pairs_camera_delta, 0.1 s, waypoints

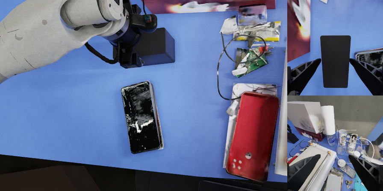R 441 -54 554, -3 -63 78, 90 -35 -25, 82. L -10 -122 882, 35 19 92, 0 98 -20, 82. Camera 856, -35 -19 -92

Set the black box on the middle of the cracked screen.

L: position x=+4 y=+3 z=+9 rotation rx=+0.1 ry=-0.2 rz=+0.4 grip=-30
